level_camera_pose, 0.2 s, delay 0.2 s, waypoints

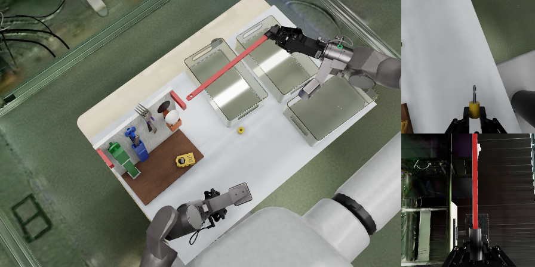R 193 905 571, -91 1 41, 0 -100 2, 18. L 64 1136 155, 45 85 26, 37 9 -92, 15. Camera 1206, 0 95 31, 100 0 0
R548726393409501541500400502018 L516784289545585526537509408015

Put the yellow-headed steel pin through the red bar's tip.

R548726393409501541500400502000 L502777290554569548552518416000
